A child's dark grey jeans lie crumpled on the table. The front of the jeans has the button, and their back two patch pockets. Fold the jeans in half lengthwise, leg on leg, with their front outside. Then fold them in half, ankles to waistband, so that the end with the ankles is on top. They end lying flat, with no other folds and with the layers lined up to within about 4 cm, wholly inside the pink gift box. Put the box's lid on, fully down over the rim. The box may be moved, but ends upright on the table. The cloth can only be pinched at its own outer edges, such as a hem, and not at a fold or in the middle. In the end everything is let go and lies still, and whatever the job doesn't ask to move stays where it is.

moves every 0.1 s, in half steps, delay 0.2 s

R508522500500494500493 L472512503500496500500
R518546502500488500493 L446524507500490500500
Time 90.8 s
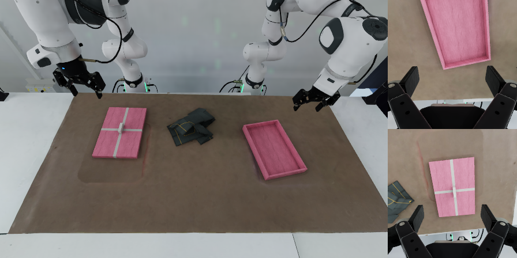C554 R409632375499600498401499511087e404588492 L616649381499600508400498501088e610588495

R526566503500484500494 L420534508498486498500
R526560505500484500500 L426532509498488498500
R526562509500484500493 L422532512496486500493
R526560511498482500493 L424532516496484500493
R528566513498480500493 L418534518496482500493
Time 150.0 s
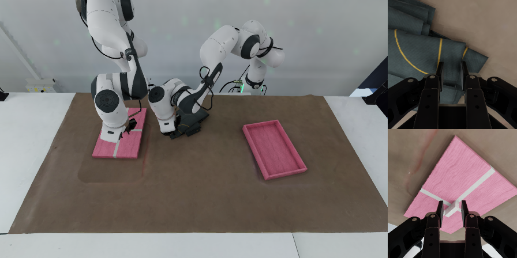C554 R424694377486595528419505442031e411596471 L480722403514597518441523423025e555628470

R502502496 L502516494
R502502496 L502516494
R502502496 L502514494
R500502496 L502514494
R500502496 L502514494
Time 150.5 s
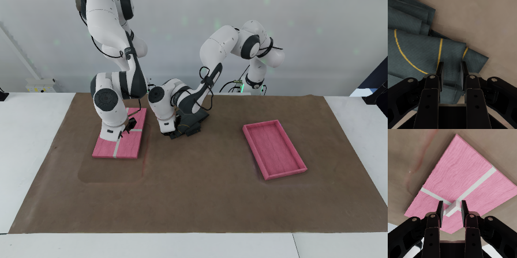C554 R424694378487595528419506442031e411595472 L480722403514597518441523423025e555628470

R500502494 L502514494
R500502496 L500514496
R500502496 L500514496500500500475
R500502496 L500514496500500500475
R500502496 L500514496500500500476
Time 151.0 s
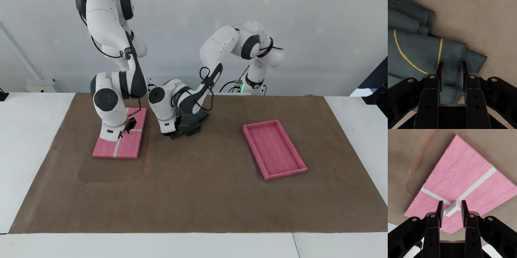C554 R424694378487595528419506442031e411595472 L480723403514597519441523423025e555628470

R500500494 L502514498500500500488
R500500494 L502514498500500500489
R500498496 L502512500500500500489
L502512500
L502512500
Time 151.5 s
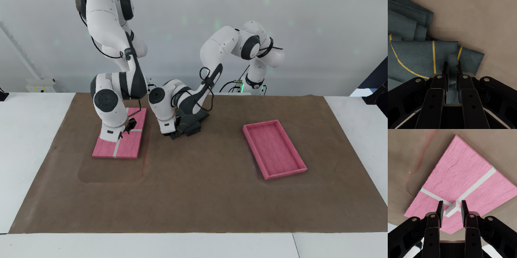C554 R424694378487595528419506442031e411596471 L480723402514597519440523423012e555628469

L502512500
L502512500
L502512500
L502512500
L502512500
L502512500
L502512500
L502512500
L502512500
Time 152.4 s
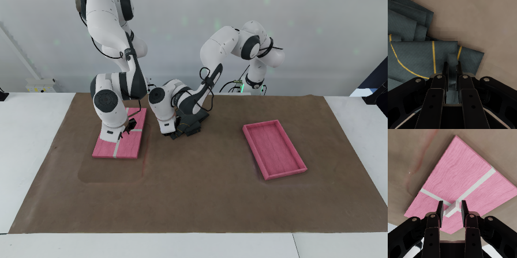C554 R424694378487595528419506442031e411596471 L480723403514597519440523423012e555628469

L502512500
L502512500
L502512500
L502512500
L502512500
L502512500
L500498498486500508490
L500484498474500517490
L504470504462502523490
L514458514456504523490
L530448525452504519490
L537438529450502515490
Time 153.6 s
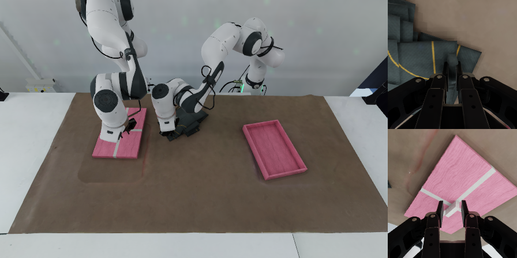C554 R424694378487595528419506442031e411596471 L475722399503600508439508421012e557623472

L539434529450500515490
L537430529450500515490
L535434529448500515490
L531436529448502515490
L527440531448502515490
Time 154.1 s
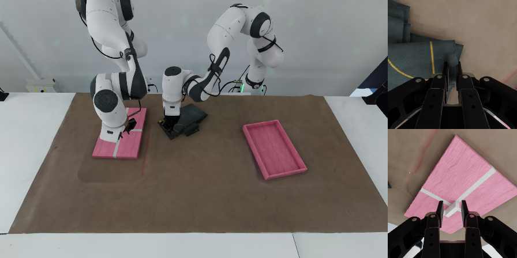C554 R424694378487595528419506442031e411596471 L474716399490597478437477426012e564608484

L521444532450502515490
L517446534450502515490
L513448536452502513490
L511458534468502511490
L511468530484500508490
